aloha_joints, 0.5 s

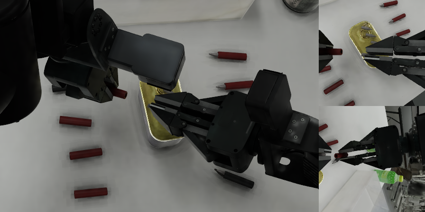R joints -19 -24 47 -78 -17 3 20, 438 15 111, 47 77 -42, 85 -52 0, 4. L joints -53 28 -71 -65 -15 4 -60, 479 88 90, -1 -33 -94, -91 40 -13, 11. Camera 179 175 856, 33 -19 -93, -8 -98 17
[-0.919, 0.481, -1.236, -1.133, -0.259, 0.070, -1.040, 0.10, -0.325, -0.417, 0.819, -1.363, -0.304, 0.052, 0.352, 0.04]

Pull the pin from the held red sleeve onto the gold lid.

[-0.907, 0.351, -1.200, -0.968, -0.336, 0.441, -0.863, 0.00, -0.329, -0.416, 0.806, -1.196, -0.303, -0.099, 0.415, 0.00]
